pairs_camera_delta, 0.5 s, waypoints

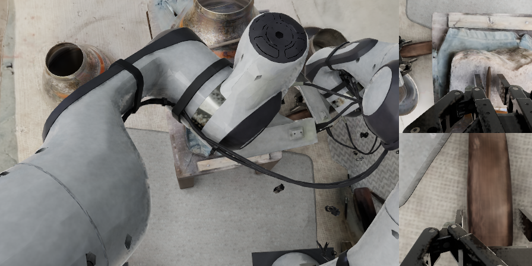R 314 -43 1117, -39 36 85, -39 -90 20, 69. L 91 -34 729, 0 22 97, -97 23 -5, 24. Camera 1096, 0 -23 -97

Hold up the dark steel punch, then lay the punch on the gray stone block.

R: position x=+1 y=-6 z=-29 rotation rx=-0.4 ry=+0.0 rz=-0.1 grip=+7 | L: position x=-7 y=-6 z=-36 rotation rx=-0.1 ry=-0.1 rz=+0.0 grip=+1
